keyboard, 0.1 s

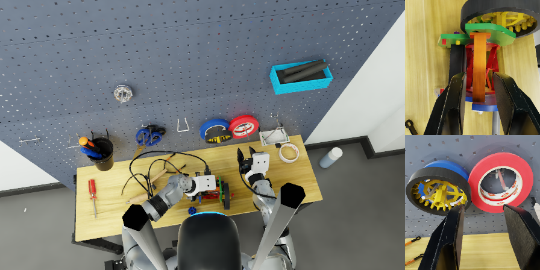R 149 881 368, -23 19 95, 97 17 20, 36. L 23 1031 279, 55 82 14, 8 11 -99, 24. Camera 1128, 1 90 43, 100 -1 0

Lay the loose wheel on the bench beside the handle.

R> a8 f2 s5 x4 L> a4 r4 s1 k1 q1 l2
